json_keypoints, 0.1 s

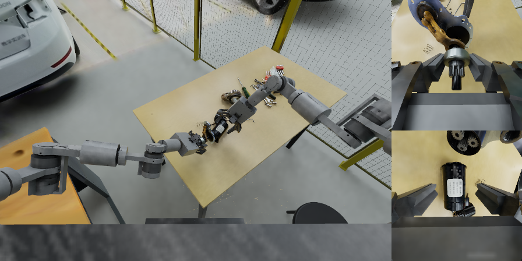R 673 -143 84, 6 45 -89, 54 74 41, 72. L 576 -31 93, 50 -46 -73, -79 -58 -18, 44. Base. Camera 108 -1 869, 57 0 -82, 0 -100 0
{"right": {"points": [666.0, -197.6, 191.0, 648.0, -177.3, 65.4, 697.4, -109.5, 103.0]}, "left": {"points": [515.7, 24.2, 180.9, 550.8, -49.6, 87.4, 601.5, -12.7, 99.0]}, "base": [0.0, 0.0, 0.000]}

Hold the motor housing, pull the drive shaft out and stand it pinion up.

{"right": {"points": [666.0, -197.6, 190.9, 647.4, -178.1, 64.9, 698.1, -108.7, 103.4]}, "left": {"points": [523.9, 29.1, 182.5, 574.3, -32.1, 91.8, 591.2, -22.7, 97.1]}, "base": [0.0, 0.1, 0.000]}
